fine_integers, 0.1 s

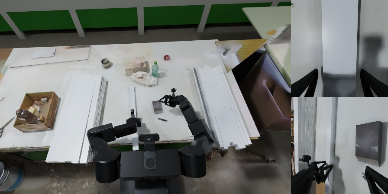R 526 -139 142, 27 77 -58, 9 -62 -78, 80. L 405 109 16, 33 2 -94, 6 -100 0, 66. Camera -156 16 1273, 55 -1 -84, -4 -100 -2
52595,-13919,14216,-22081,446,-3566,8020,40454,10941,1569,-30895,-885,-5264,6550

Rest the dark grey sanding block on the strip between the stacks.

53057,-13157,13086,-23643,-40,-4090,8492,39791,10603,1047,-30924,-723,-4925,7177
